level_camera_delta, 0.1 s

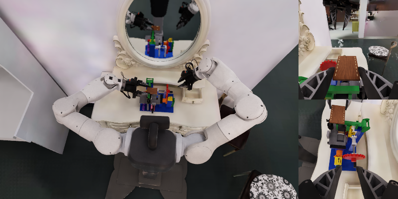R 206 952 616, -51 85 12, 2 -12 99, 31. L -4 992 595, 94 33 -3, -4 3 -100, 45. Camera 1242, 1 88 47, 100 -1 0

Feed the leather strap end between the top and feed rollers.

R504507505500500505499 L485500504499500498455
